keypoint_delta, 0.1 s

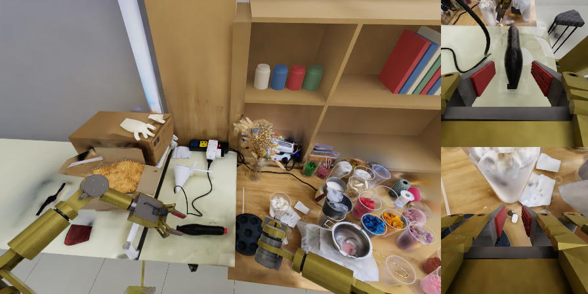R 244 908 427, 25 84 48, 89 -2 -45, 27. L -153 789 361, 73 69 -3, -3 0 -100, 61. Base. Camera 963, 0 71 71, 100 0 0

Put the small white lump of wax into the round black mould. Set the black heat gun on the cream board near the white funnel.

R500502500495501501503501497 L503503501499500495499500504
